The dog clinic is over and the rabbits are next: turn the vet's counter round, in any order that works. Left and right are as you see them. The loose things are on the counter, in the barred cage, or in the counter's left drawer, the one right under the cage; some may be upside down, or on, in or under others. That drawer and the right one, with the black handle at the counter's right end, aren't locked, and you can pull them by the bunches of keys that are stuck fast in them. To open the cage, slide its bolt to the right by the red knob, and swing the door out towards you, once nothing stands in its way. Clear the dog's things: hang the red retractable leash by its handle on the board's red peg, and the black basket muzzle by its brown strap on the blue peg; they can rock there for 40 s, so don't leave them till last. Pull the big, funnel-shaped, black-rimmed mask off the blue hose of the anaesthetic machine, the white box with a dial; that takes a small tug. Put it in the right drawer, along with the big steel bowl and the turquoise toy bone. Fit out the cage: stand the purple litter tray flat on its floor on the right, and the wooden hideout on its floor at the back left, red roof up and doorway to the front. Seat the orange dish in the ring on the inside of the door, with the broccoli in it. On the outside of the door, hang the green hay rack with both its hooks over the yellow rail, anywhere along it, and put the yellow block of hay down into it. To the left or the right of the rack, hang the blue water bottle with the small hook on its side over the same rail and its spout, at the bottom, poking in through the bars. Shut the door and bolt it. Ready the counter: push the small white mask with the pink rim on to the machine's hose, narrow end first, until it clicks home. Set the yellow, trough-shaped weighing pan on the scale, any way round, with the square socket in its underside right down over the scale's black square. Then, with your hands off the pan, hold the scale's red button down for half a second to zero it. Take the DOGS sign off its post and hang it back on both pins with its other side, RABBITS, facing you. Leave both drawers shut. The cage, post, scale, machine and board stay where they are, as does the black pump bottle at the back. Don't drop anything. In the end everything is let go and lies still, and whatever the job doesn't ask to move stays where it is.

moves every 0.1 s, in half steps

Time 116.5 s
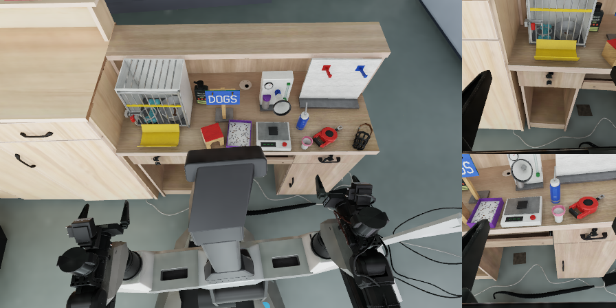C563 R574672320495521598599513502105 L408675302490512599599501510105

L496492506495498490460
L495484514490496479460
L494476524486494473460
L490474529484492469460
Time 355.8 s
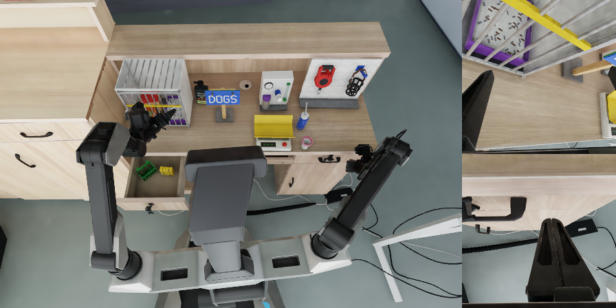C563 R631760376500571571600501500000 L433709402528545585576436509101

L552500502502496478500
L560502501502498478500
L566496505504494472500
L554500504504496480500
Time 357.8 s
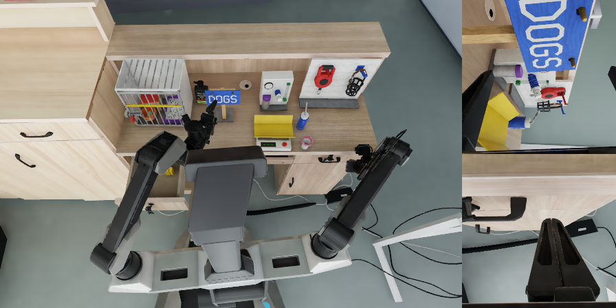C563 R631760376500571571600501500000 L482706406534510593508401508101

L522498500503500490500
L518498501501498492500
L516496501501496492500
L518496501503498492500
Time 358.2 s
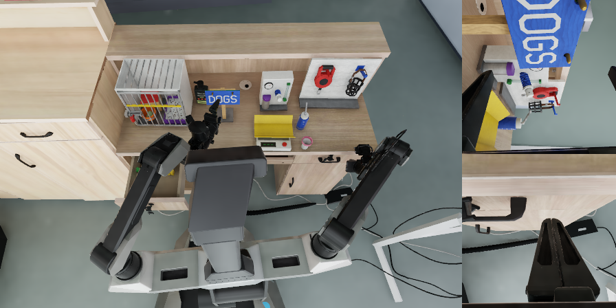C563 R631760376500571571600501500000 L485705406534507594503400506101

L518502499500498494500
L510502501
L506498498
hold
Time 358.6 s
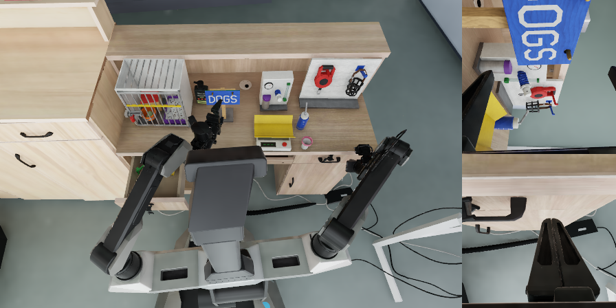C563 R631760376500571571600501500000 L487705406533506594501400506101

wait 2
L510502521
L521504542500502500500
L523504558
L519504564
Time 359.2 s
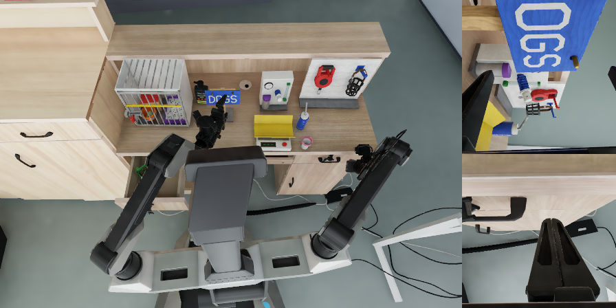C563 R631760376500571571600501500000 L492706414535507594501400507101

L513500559
L504500554
L511500537
L518500522
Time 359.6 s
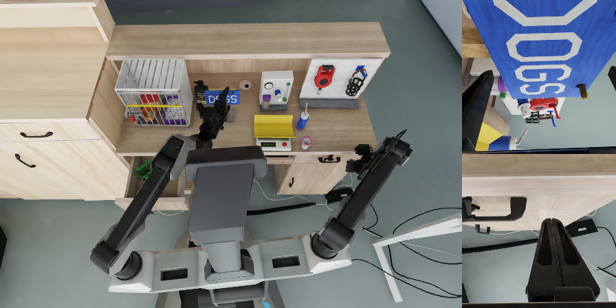C563 R631760376500571571600501500000 L494706423534506594501400506101

L513500509500500500460
L504500504500500500460
L500500502500500500460
L500498500502500498460
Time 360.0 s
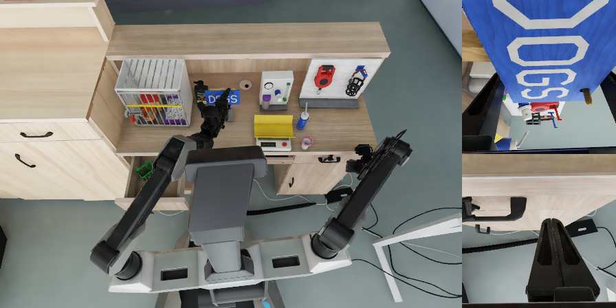C563 R631760376500571571600501500000 L495707424534507594501400507080

L500498500502500498460
L500500500500500500460
L500496498
L500494498
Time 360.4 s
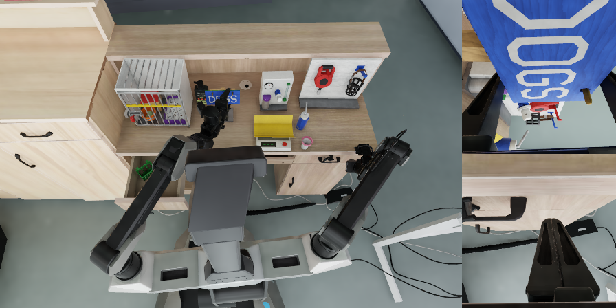C563 R631760376500571571600501500000 L495706424534507594501400507080

L501496486
L500496476
L502494470
L500494470
